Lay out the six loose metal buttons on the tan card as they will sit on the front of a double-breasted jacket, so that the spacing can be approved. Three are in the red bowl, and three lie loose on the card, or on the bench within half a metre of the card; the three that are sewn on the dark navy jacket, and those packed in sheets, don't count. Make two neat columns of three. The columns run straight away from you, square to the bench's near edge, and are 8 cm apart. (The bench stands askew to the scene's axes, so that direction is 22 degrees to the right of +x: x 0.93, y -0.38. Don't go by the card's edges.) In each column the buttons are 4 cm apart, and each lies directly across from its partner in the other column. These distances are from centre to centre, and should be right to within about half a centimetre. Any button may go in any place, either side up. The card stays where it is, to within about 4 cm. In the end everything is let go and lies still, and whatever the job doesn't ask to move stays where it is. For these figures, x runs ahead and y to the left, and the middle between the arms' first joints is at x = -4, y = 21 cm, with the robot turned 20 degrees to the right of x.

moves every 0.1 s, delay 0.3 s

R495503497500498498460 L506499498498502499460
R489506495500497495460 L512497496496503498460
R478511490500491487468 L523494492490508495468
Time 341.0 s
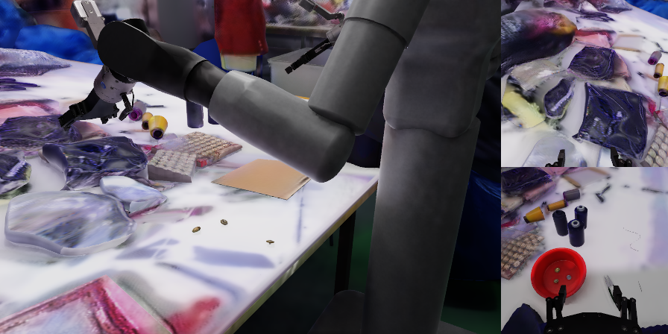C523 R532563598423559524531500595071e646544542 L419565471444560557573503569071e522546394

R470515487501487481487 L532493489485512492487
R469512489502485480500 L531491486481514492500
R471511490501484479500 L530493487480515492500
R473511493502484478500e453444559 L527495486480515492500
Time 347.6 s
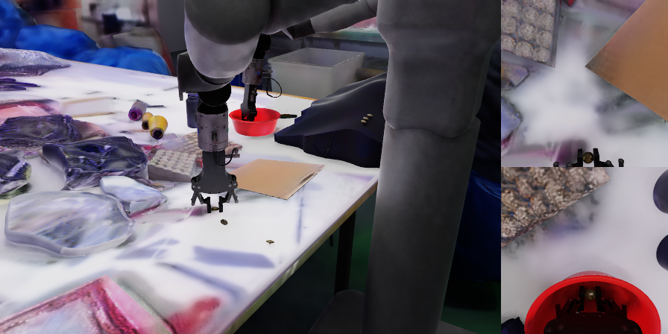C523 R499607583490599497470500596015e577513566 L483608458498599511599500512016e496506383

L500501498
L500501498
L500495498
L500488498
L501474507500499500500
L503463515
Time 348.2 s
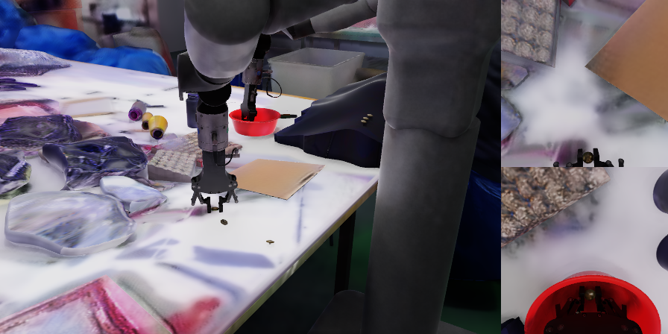C523 R499607583490599497470500596015e577513566 L483608458499599510599500512016e495505383

L509465534502497501500
L516472548502495501500e485503531
L523485560501495500500e481507548
L521493563500494502500
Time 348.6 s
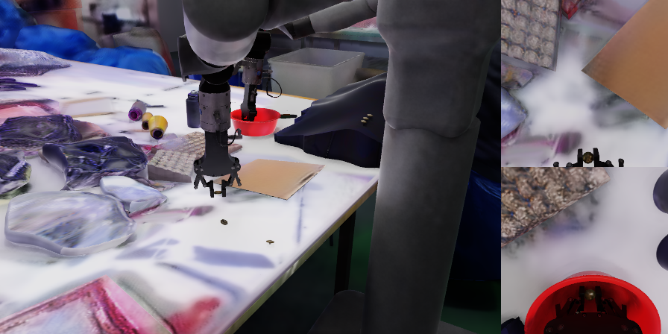C523 R499607583490599497470500596015e577513566 L485596463498600509599500517016e494505386

L522505562501495501500
L522512558501495500500
L516521540500497500500e497506546
L510527524500499500500e500505531
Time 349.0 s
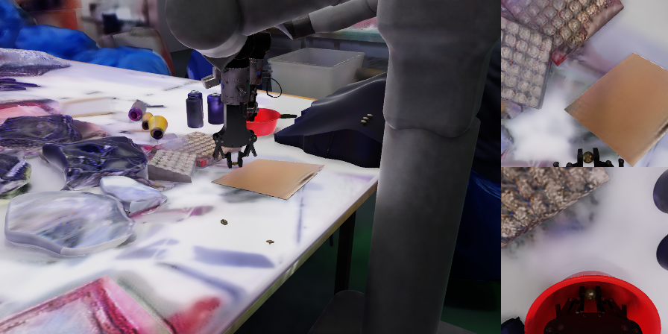C523 R499607583490599497470500596015e577513566 L495594488497599510596500526016e489509404

L502524509
L502519503
L501514500
L502509500
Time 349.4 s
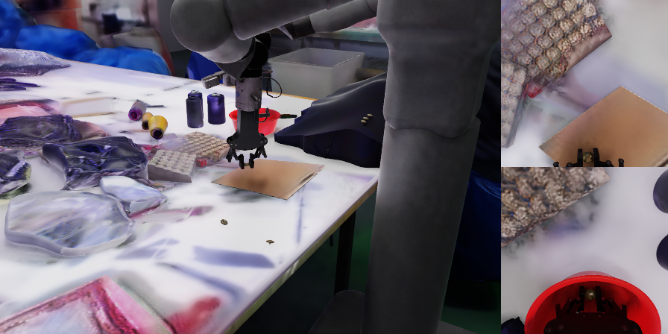C523 R499607583490599497470500596015e577513566 L499602499497599510595500530016e488512418

L501504500e498494504
Le497492504
L498498501
hold
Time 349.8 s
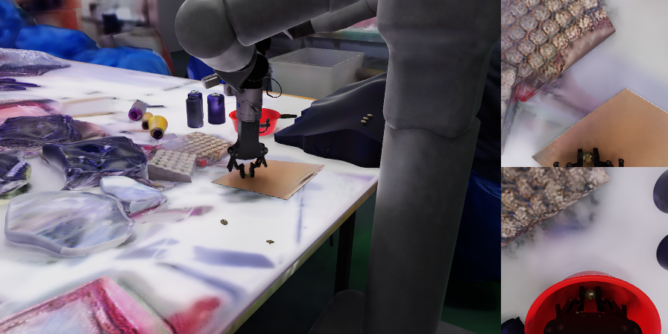C523 R499607583490599497470500596015e577513566 L500608499498599510595499530016e489514420

hold
hold
L501500501
hold
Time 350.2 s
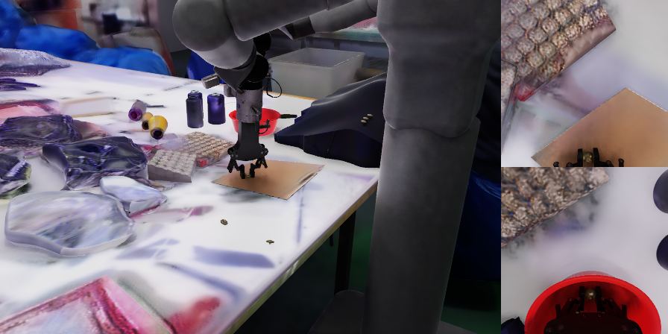C523 R499607583490599497470500596015e577513567 L500607499497599510595500530016e488512420

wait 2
R501495500 L501500500500500500514
R501489500
R499473500 L500499500500500500507e497491504
R497458500 L500498500e496490504
R497456491 L499493499
R499460482 L500488499
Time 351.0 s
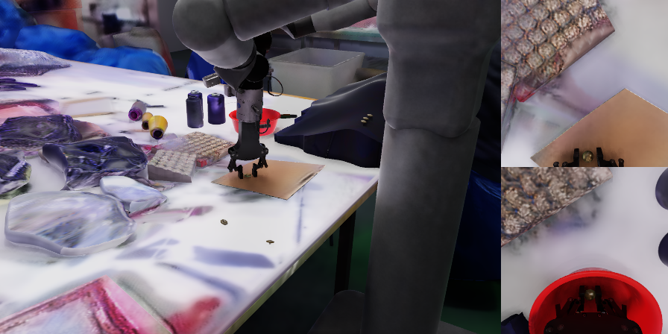C523 R500605582491599496471501596015e579512568 L500607499497599510595500530028e488512421

R502473465 L500477491500501501500
R505484453 L500468482
R508496443 L502471466502511500500
R513499442503499500500e493472504 L503477452502521499500
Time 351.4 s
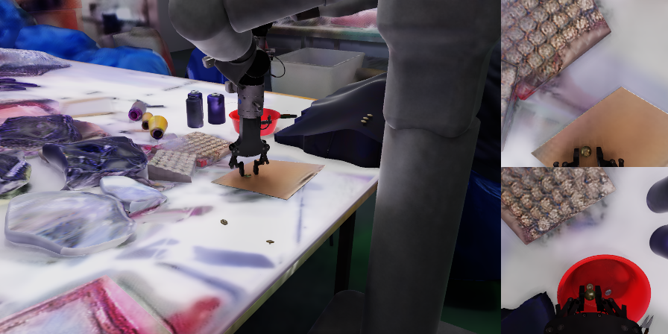C523 R501589574490599496472501596015e583505573 L500602498497600509596500529027e487507417

R516502432503499499500e492486499 L505487447501524498500e504474448
R517504427e491502495 L505493451502525499500e506469455
R517506423 L505497452501526499500
R515508424 L506498454501526499500
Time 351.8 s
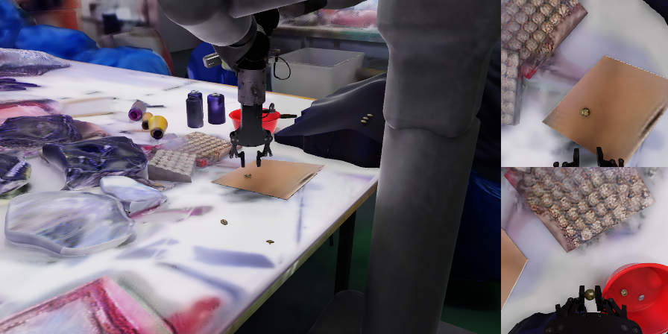C523 R503589556489599495472502596015e583501575 L502593484499599512600500507027e487501404

R512514431e479505485 L506499454501527499500
R509518441e477501483 L506499455500526498500
R505522467 L505499455501525498500
R503525480 L505499453502525498500
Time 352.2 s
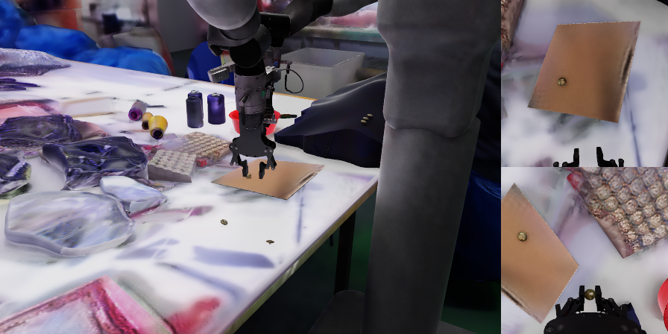C523 R509593528490599496472501596015e579505571 L503592466505599514594500467027e490490388

R502523493 L508500446501524498500e543507447
R500517497e494499495 L508502442501523499500e556516443
R498511500e493493497 L509506449501512498500
R497505503 L509508457500502498500
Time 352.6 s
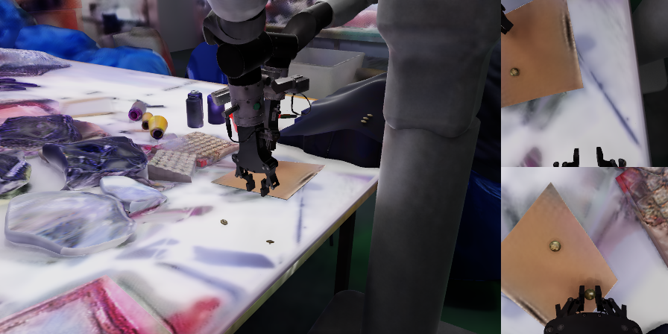C523 R511602514490599497471500596015e573508566 L505592446511599512573500432027e500483373

R497501503 L507509473
R497499502 L506510486
R497498501 L503506494
R497498501e497494500 L503503497
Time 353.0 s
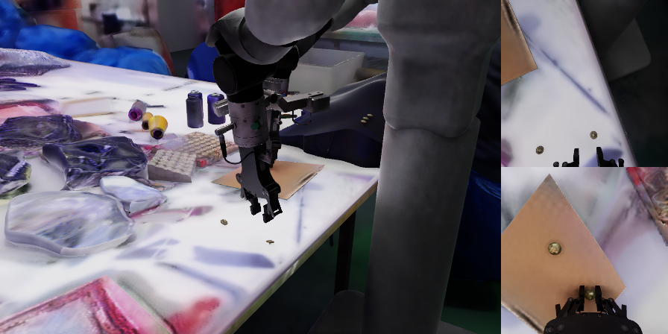C523 R512607514491599496471501596015e571508564 L506595428513598511560501420027e518488356

R497498501e497494500 L503501499
R498498501 L503500499
L503500499
L503500499
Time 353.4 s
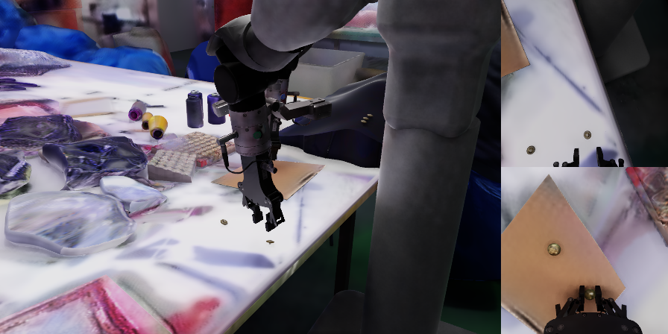C523 R511607514490599496471501596015e571507564 L507597425514598511561500421027e520488355

hold
hold
hold
hold
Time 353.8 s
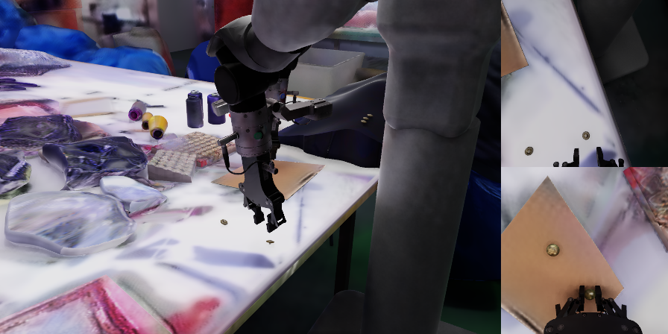C523 R511607514490599497471500596015e570507564 L507597425514598511561500421027e520488355

R499501499 L503505503
R498501498 L505509505
R498501499 L507518505
R500501500 L507525505
L506521501
Re496492499 L503515498
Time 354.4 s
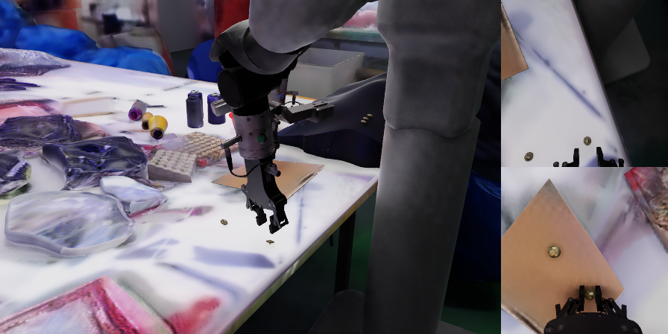C523 R510607514490599497470500596015e570506564 L509600427514598512561501421027e516488357

R500501500500500500514e495491499 L500509498500501499495e498506502
R499499502 L500506498500501499495e502507499
R500499500500500500507 L501505497500499500491
L501504498499499500493
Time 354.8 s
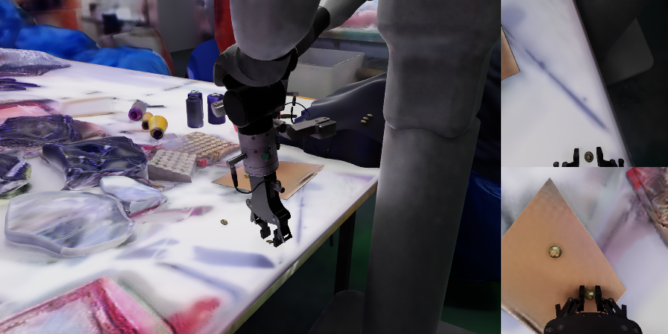C523 R511607513490599496471501596017e569506563 L510606428515598512560500420027e509488362

R500494500 L499502500499500500490
R500489500 L498501500500500500492
R499478509 L499501500500500500495
R498468517
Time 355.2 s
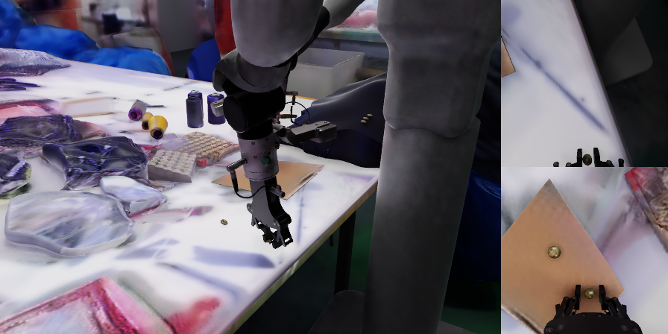C523 R511606513490599496470501596027e569503564 L511608427516598511561499420015e510489362

R496467537500494501500e514468520
R496471552500488501500e520466522
R498481565502485501500 L499500500500500501506
R499488566501482500500
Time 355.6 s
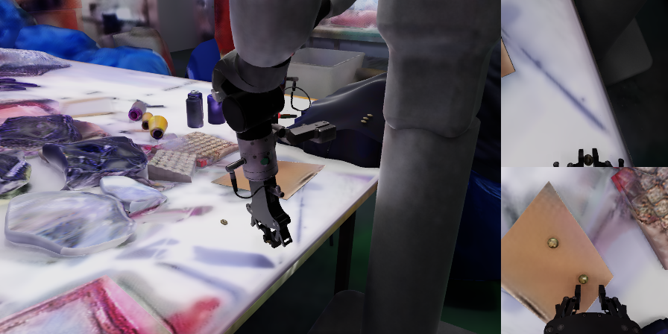C523 R511597518491599495468501595027e571498567 L511608428516598511560499420013e509489362

R501493567500480499500
R499493572501477500500e507467504
R501493578502477499500
R501494575502481499500
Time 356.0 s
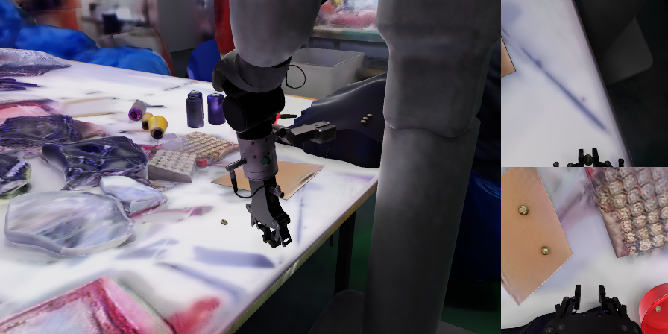C523 R510591540491599493445501584027e578487574 L510608428515598511560500420013e509489362

R499495569502484500500
R499496567502487500500e504513503
R499498556501493500500e503520503
R500503543
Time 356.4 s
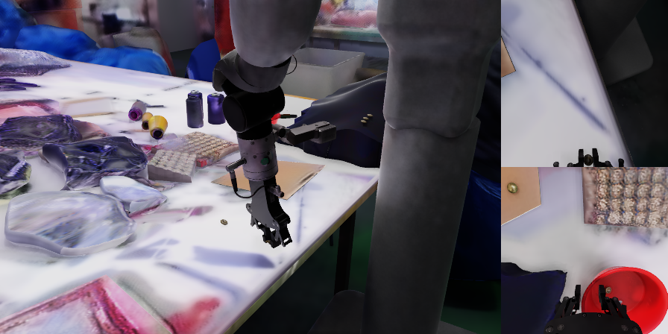C523 R510589569493599490421501561027e580479575 L510608428515598511560500420013e509489362

R500506525
R500508515
R500505504
hold
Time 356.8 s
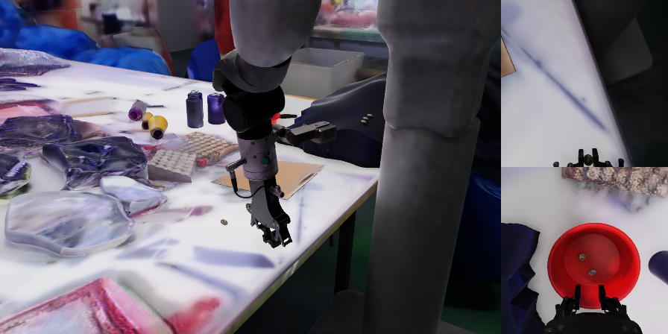C523 R510589590494599491416500554027e581484575 L510608428515598511560500420013e509489362

hold
hold
hold
hold
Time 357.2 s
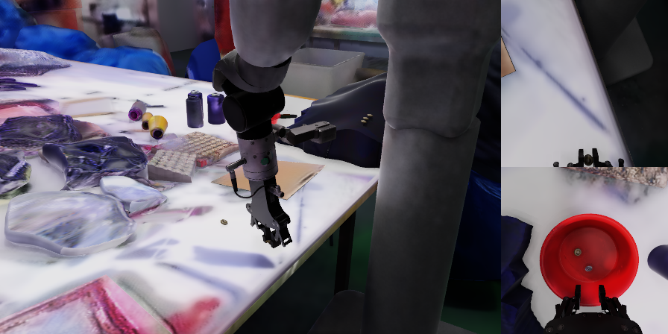C523 R510590593494599491416500555027e580487575 L510608428515598511560500420013e510489362

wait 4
R499504498 L500494500
R497508497 L500487500
R497521495 L499474510501498500500
R497531494 L498465520501497500500
R499533494 L496468540501488501500
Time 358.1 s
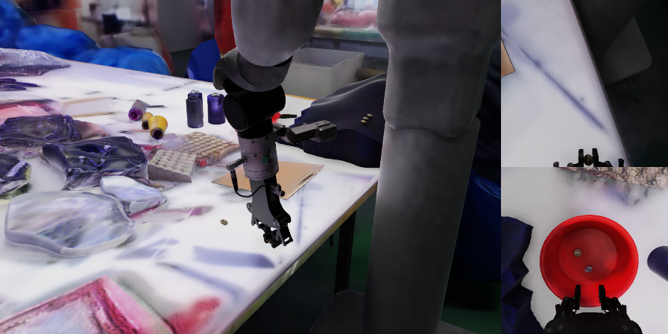C523 R509591592494599491416500554027e578488574 L511606427515598511560499420013e510489361

R500529496 L495475556501479501500
R500520498 L497484559501477501500
R500514498 L497492556501476501500
R499508499500500500495 L500498551500476501500e473525536
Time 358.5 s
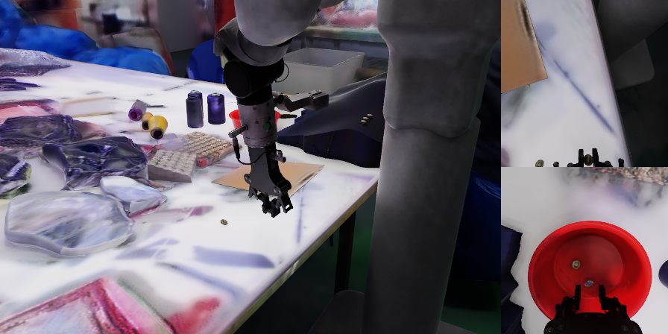C523 R508603591494599491416500554027e575495571 L510594441514598514575498434013e507489365

R499506499500500500495 L499500550499475501500e480535535
R499504499500500500491 L502501552500474499500
R500504499500500500494 L500502554501475500500
R500503499500500500490e503506501 L501508557501476500500
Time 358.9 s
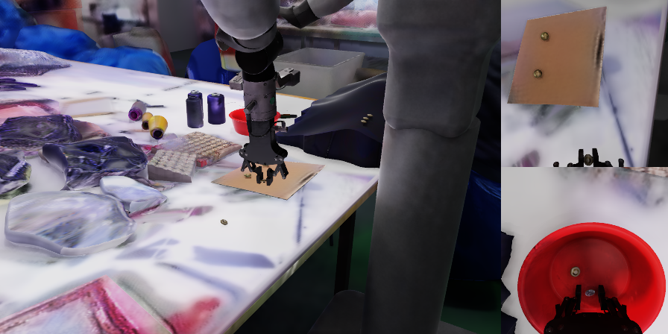C523 R508607591495599491416500554023e574498569 L508592463506598517595500470013e496498380

R500502499500500500492 L502513562501475499500
R501502498499501500495 L501522553500482499500e496530552
L502529541500489499500e496516545
L500525518500497501500
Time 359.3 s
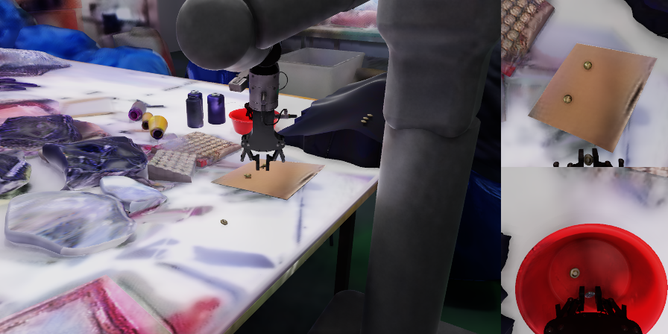C523 R508607590495599492416500554013e574500569 L507594483499598519600501503013e493513395

L500519504
L502514499
L502510499e493489507
L501504500e492488507
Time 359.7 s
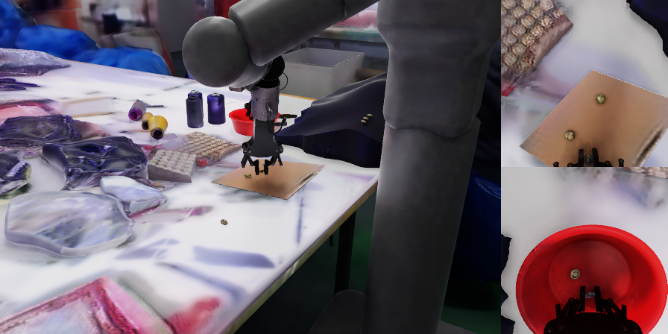C523 R508607590494599491416500554013e574500569 L508604494497598519599501513013e492519407

L497499500
hold
hold
hold
